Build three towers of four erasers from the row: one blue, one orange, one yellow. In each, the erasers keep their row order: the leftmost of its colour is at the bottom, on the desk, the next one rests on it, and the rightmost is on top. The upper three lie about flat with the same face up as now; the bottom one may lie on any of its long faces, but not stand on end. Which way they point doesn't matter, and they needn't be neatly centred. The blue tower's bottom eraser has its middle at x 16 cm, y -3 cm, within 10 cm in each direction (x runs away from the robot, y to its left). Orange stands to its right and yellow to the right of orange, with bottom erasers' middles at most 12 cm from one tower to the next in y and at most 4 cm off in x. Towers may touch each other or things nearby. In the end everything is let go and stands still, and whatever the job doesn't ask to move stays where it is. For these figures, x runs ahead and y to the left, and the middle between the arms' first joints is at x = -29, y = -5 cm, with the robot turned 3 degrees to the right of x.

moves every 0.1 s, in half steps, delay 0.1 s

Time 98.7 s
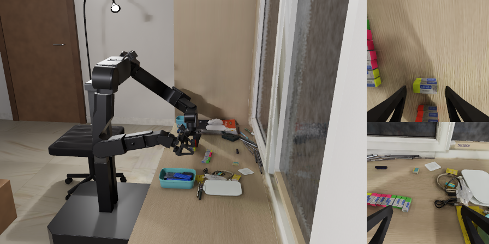C519 R514675636594534489490497401099e393675638 L513695688505598479404510526056e489633770

L500508504
L500508504
L500506502
L502494502
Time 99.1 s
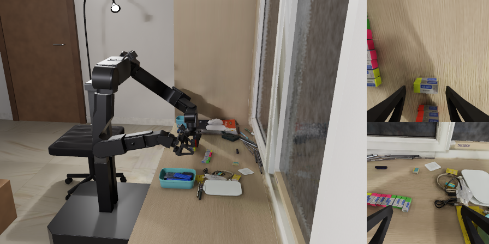C519 R514675636594534489490497401099e393675638 L514695688505598479404511526057e489633770

L506480499502498500500
L525466493500496500500
L545456485498496498500
L568460482498494496500
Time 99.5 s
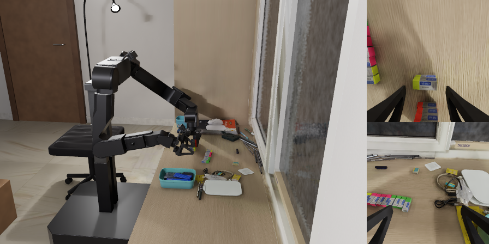C519 R514675636594534489490497401099e393675638 L515694689504598482404509525057e490632769

L573470471496492498500
L567488472498492500493
L562496479500494500493
L553498486500494498495
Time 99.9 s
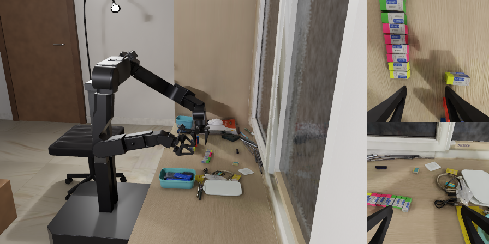C519 R514675636594534489490497401099e393675638 L527690686505598480403509521052e494626763

L543500487
L531502486
L526502485500498500500
L520498486
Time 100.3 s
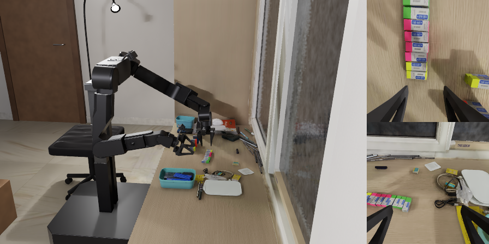C519 R514675636594534489490497401099e393675638 L534692685506598480402510519050e495623758

L519496488
L515498488502498498500
L513502486
L510504485
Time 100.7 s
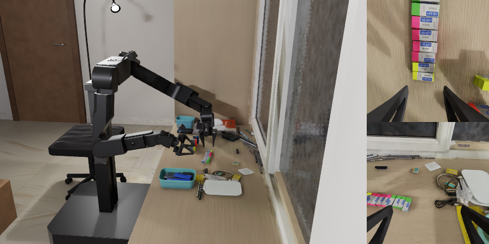C519 R514675636594534489490497401099e393675638 L537694685506598481402509517050e496621754

L508500485
L507494487
L505490487
L503488488
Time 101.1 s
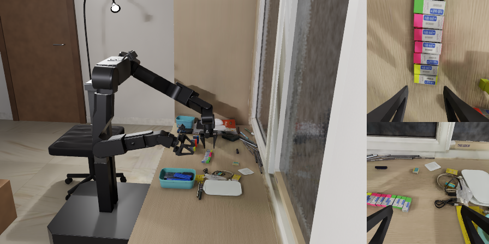C519 R514675636594534489490497401099e393675638 L538696685506598481402509516050e496621752

L502488486
L503490488
L501496492
hold
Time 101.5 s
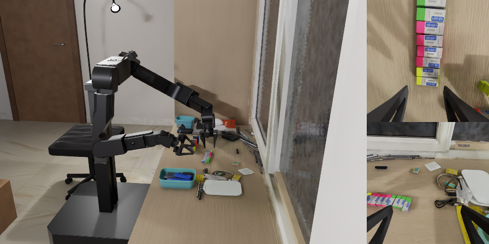C519 R514675636594534489490497401099e393675638 L538694683507598481402510517050e496620751

hold
hold
hold
L498508500500504500500
L498514498500508500500
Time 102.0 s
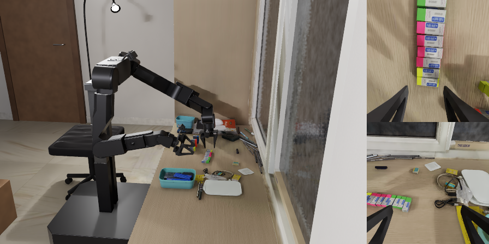C519 R514675636594534489490497401099e393675638 L538694683507598481402510518050e496620751

L498516498500508500500
L500514496500508500500
L500512498
L502514500
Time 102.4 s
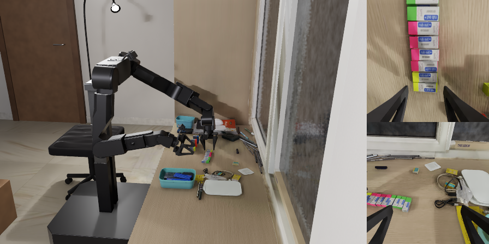C519 R514675636594534489490497401099e393675638 L538698683505598480403510524050e496620749

L500510500
L498506500
L498504498
L498502498
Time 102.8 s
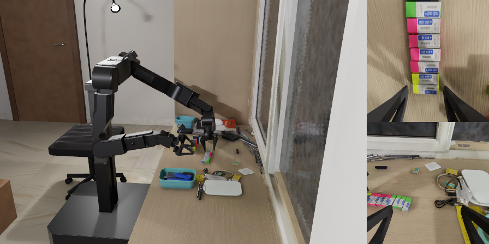C519 R514675636594534489490497401099e393675638 L538699683506598480403510524050e496620747

L498502498
L498502498
L498502498
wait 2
L498500498500500500476
L498500498500500500476
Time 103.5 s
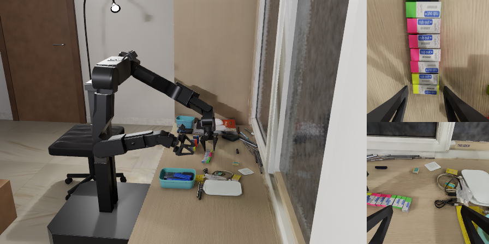C519 R514675636594534489490497401099e393675638 L538699683506598480403510524044e496620747

L500500498498500500488
L500500500498500500493
L500500502500500500493
L500500502500500500493
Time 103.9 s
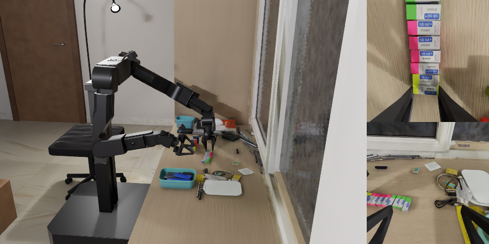C519 R514675636594534489490497401099e393675638 L538699683505598480403510524033e496620747

L501498510
L504496516
L508488519
L515478526
L517468524
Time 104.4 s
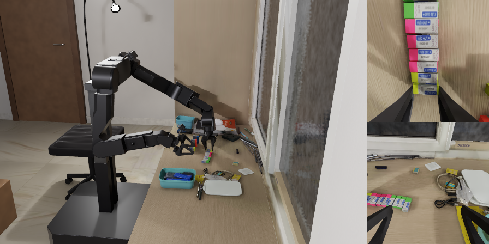C519 R514675636594534489490497401099e393675638 L538699684505598481404510525033e497619748

L520456518
L505450509
L487454508
L465464508
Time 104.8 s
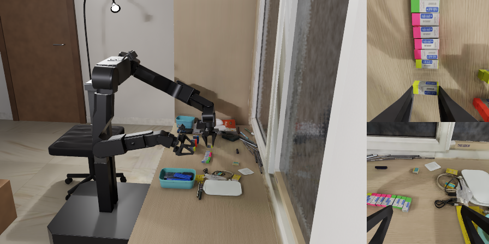C519 R514675636594534489490497401099e393675638 L539692686505598482403510524033e497618753

L445474508
L430486508496506500490
L430488506496506500490
L436492507496504500490
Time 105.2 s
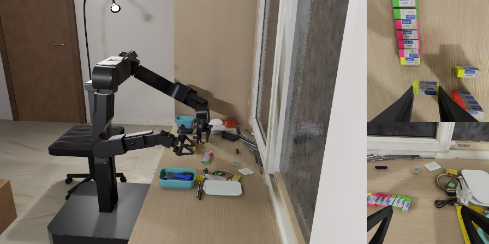C519 R514675636594534489490497401099e393675638 L529688687506598483403510524033e495623762

L446498506494504501490
L457502509
L467504512
L475504511
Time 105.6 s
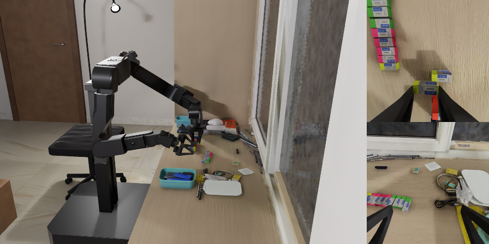C519 R514675636594534489490497401099e393675638 L519688687506598481404510526033e492628768

L481506510
L485506512
L489506513
L494510515
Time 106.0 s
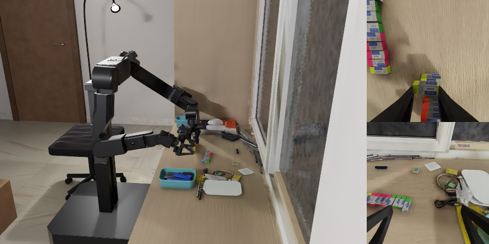C519 R514675636594534489490497401099e393675638 L514689687505598480404510526033e491630769

L496514515
L496514515e501496510
L498510514e503492510
L502506516
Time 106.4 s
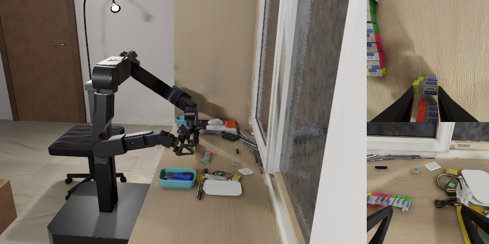C519 R514675636594534489490497401099e393675638 L513692687505598479404510525033e490631770

L509496511
L509494511
L509496511
L507496511
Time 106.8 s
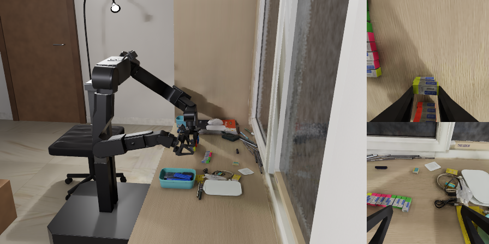C519 R514675636594534489490497401099e393675638 L513692687505598480404510526033e490631770

L507496509
L503498506
hold
hold
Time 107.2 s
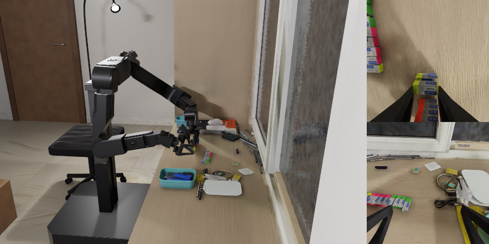C519 R514675636594534489490497401099e393675638 L514692689505598480404510525033e490630771

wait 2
L500506500500502500507
L500510500
L502510502502500500525
L502508504502500498525
L502506502502500498516
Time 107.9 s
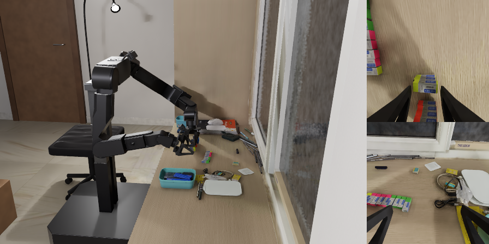C519 R514675636594534489490497401099e393675638 L513692688505598479404510526048e490630771

L500506502
L500506502
L500506502
L500506502
L504490500
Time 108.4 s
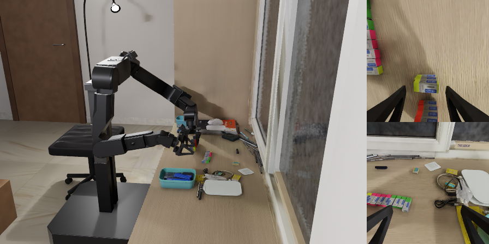C519 R514675636594534489490497401099e393675638 L513692688505598479404511526057e490630771

L506476497500498500500
L524468485498496502500
L546462479498494500500
L567472470500492498500
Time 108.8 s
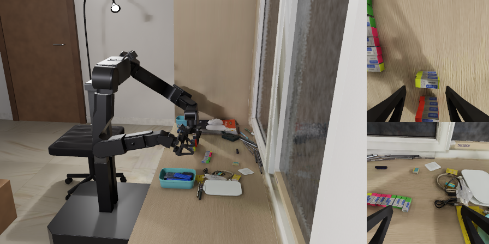C519 R514675636594534489490497401099e393675638 L515690689505598481404510525057e491629770

L568486458498492500500
L564502460498492500493
L559510471500492500493
L546510481500494502495
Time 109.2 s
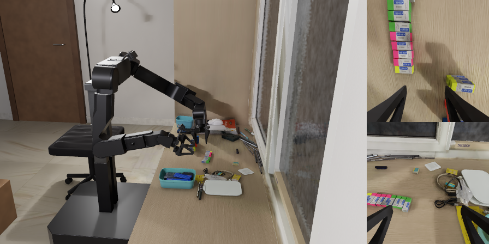C519 R514675636594534489490497401099e393675638 L527688683506598480403511521052e495623761

L536510482500494500500
L526510483
L518512484
L516508484
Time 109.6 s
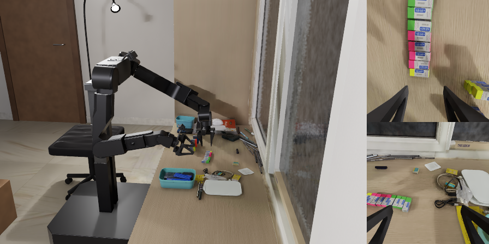C519 R514675636594534489490497401099e393675638 L534691682507598480402510518050e496621755

L514502482502498500500
L510504485
L506508483
L506510485
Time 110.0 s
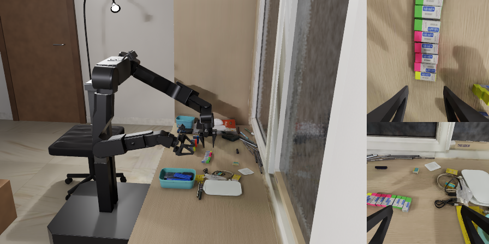C519 R514675636594534489490497401099e393675638 L537693681507598481402510517050e497620751

L505506487500498500500
L503498488
L500496486
L498496486
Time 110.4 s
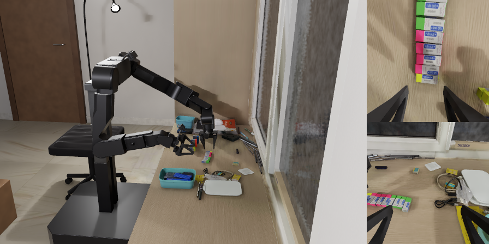C519 R514675636594534489490497401099e393675638 L538695681507598481402510516050e496620749

L498494486
L498494486
L499496492
L500498496
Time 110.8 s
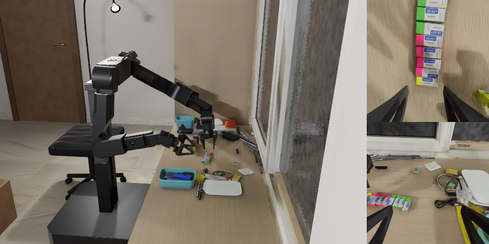C519 R514675636594534489490497401099e393675638 L537694679507598481402510517050e496619748

L500500500
hold
L500508498500506500500
L500514498500508500500
L500518502502508500500
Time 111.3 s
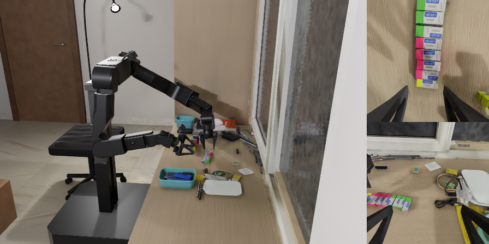C519 R514675636594534489490497401099e393675638 L537695678506598480402510519050e497619747

L500516502502508500500
L500516504
L502516504
L500514502
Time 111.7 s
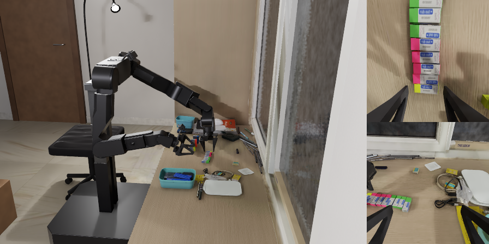C519 R514675636594534489490497401099e393675638 L537698678505598479403510523050e496618744

L498510504
L498506502
L496506502
L498504502
L496504502
L498504500
hold
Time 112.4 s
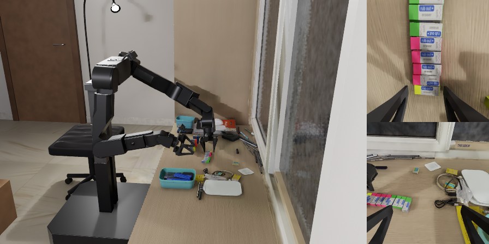C519 R514675636594534489490497401099e393675638 L538699679506598480403510523050e496618743

hold
hold
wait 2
L500500500500500500476
L500500500500500500476
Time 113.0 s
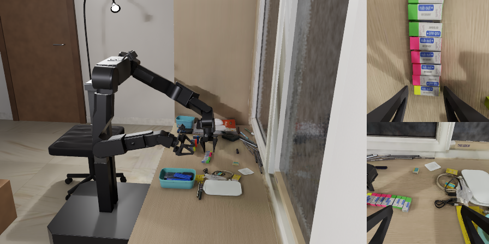C519 R514675636594534489490497401099e393675638 L537699678506598480403510523044e496618743

L498500500500500500488
L500500500500500500493
L500500500498500500493
L500500500500500500493
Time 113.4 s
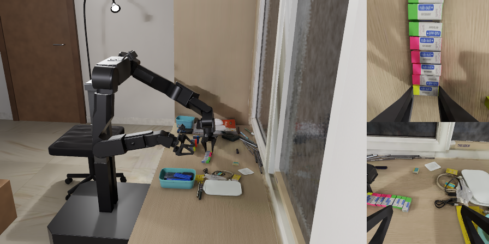C519 R514675636594534489490497401099e393675638 L537699678506598480403510523033e496618743

L501498510
L504496516
L508486519
L515476524
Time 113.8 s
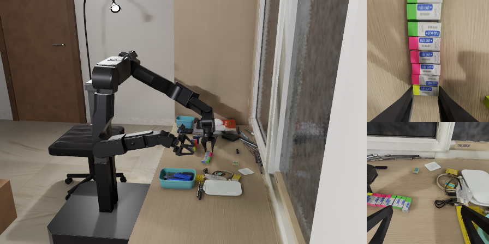C519 R514675636594534489490497401099e393675638 L537699679506598481403510524033e496618743

L519468524
L520456518
L505448509
L491450509
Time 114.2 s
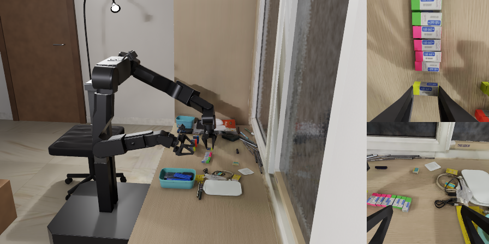C519 R514675636594534489490497401099e393675638 L538694682505598483403509523033e497617747

L471454513494502499490
L453456515494504499490
L435472516494506501490
L427482514494506503504
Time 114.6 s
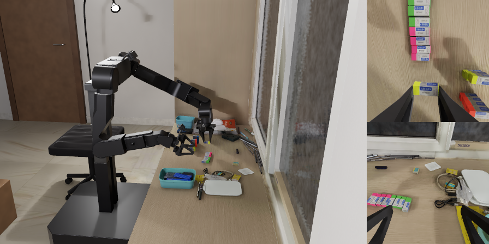C519 R514675636594534489490497401099e393675638 L533685684507598483403511524033e497619758

L431492512494506503500
L443496515496504500490
L455500515
L463502512
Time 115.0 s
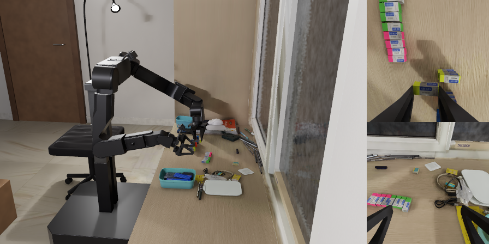C519 R514675636594534489490497401099e393675638 L521685686506598482404511526033e494624766

L471506513496500502504
L478508515
L484508516498500500490
L488506516
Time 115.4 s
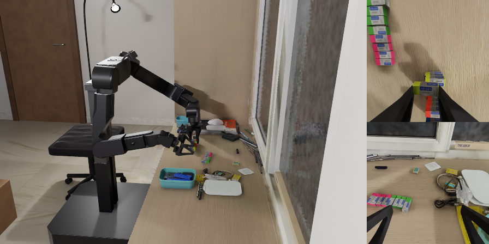C519 R514675636594534489490497401099e393675638 L515686686505598480404510527033e493627769

L491508513e500494514
L494514515500498500504e501494512
L496516519
L502506514500498500490
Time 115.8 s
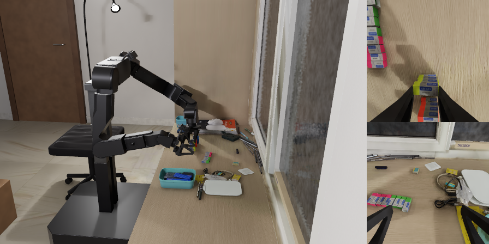C519 R514675636594534489490497401099e393675638 L513688686505598480404510527033e492627770

L504504514
L504502514
L504502514502500500504
L504502514
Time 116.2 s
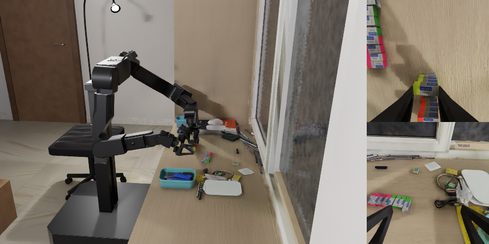C519 R514675636594534489490497401099e393675638 L513688686505598479404510527033e492627770

L504502514502498500490
L503502512
L503500506500500500504
hold
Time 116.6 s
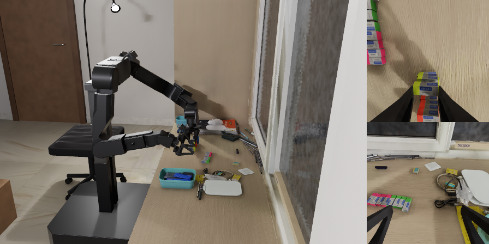C519 R514675636594534489490497401099e393675638 L514689688505598480404510527033e492627771

L500498500500500500490
hold
L500504500500500500508
L500510500
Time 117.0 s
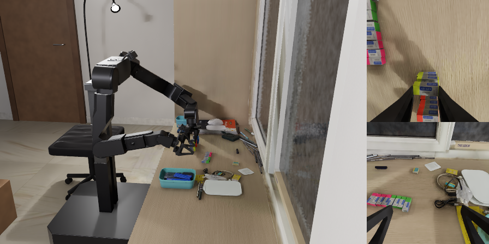C519 R514675636594534489490497401099e393675638 L513689688505598480404510527033e492627771

L500510502500500500525
L502508502500500500525
L500506502500500500516
L500506504
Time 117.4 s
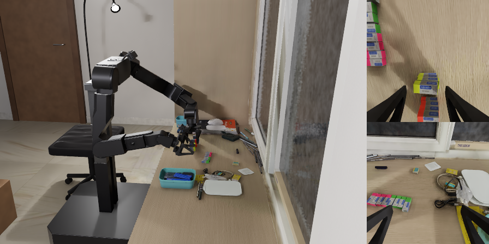C519 R514675636594534489490497401099e393675638 L513689687505598479404511527056e492627771

L500506504
L503508506
L500506504
L498492502
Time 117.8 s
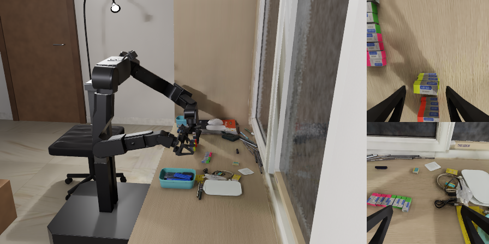C519 R514675636594534489490497401099e393675638 L513689687505598479405511528057e492627771

L500478502
L502458498
L501442494
L507424491
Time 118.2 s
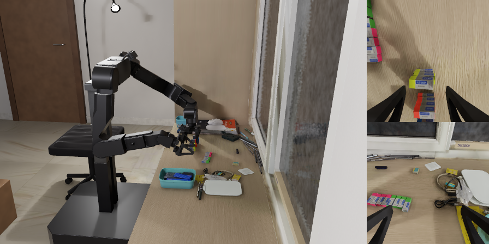C519 R514675636594534489490497401099e393675638 L512687689504598482404509527057e493626772

L507420491e521446508
L507428491e523442505
L506438497501504494500
L498466496
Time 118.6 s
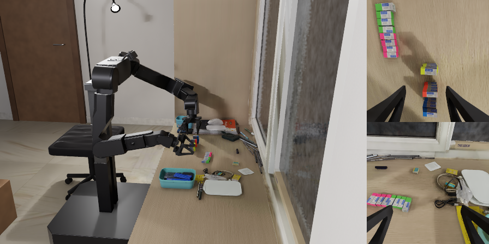C519 R514675636594534489490497401099e393675638 L514674688505598480404510526057e496618773

L495486494
L498494496
L498494498
L498494498
L498494498
L498496498
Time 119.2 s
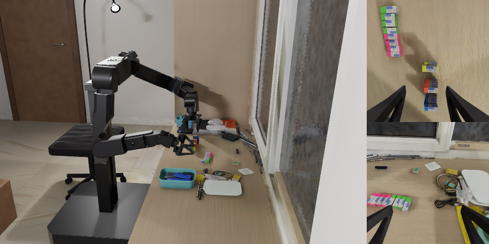C519 R514675636594534489490497401099e393675638 L514671688506598480404511527057e496616773

hold
hold
hold
hold
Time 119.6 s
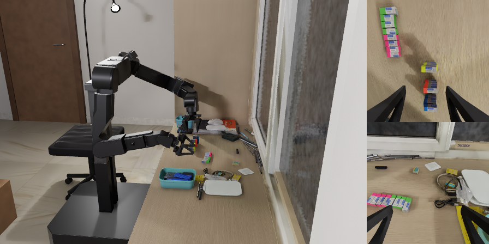C519 R514675636594534489490497401099e393675638 L513671688505598480404511527057e496616773

hold
hold
hold
hold
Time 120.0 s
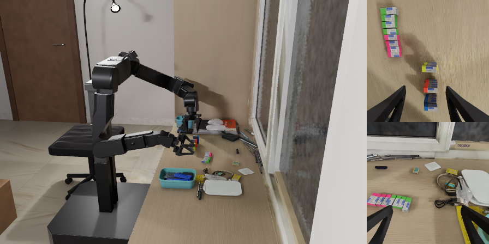C519 R514675636594534489490497401099e393675638 L513671688505598480404511527057e496616773

hold
hold
hold
hold
